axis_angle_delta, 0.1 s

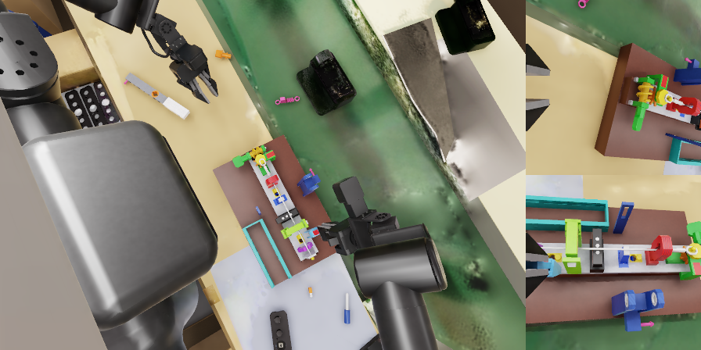R 326 -137 195, -28 27 -92, 95 -2 -30, 8. L 239 334 152, 16 -59 -79, -97 -26 0, 23. Camera 192 -67 973, 8 16 -98, 88 -48 0

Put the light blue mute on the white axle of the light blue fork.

right position: 0.4 0.0 -0.1; rotation: -0.13 0.99 0.00 2.7; gripper: 0.0
left position: 0.0 0.0 0.0
